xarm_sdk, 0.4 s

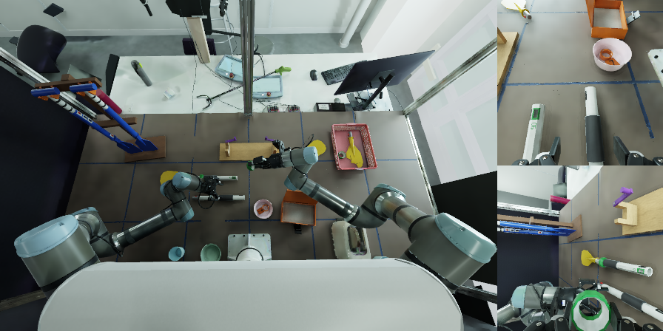R 471 -23 321, 2 87 -49, -1 -49 -87, 50. L 374 162 135, -1 -50 -86, -100 2 0, 71. Camera 152 -4 1276, 32 0 -95, -2 -100 -1
right.set_servo_cartesian([470.7, -23.1, 320.8, -119.1, 0.0, -1.2])
right.set_gripper_position(485)
left.set_servo_cartesian([373.8, 162.5, 135.3, 179.8, -30.3, -91.3])
left.set_gripper_position(689)

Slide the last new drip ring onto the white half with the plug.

right.set_servo_cartesian([470.6, -23.1, 321.0, -119.1, 0.0, -1.1])
right.set_gripper_position(99)
left.set_servo_cartesian([351.6, 195.7, 78.0, 179.7, -30.1, -91.0])
left.set_gripper_position(683)
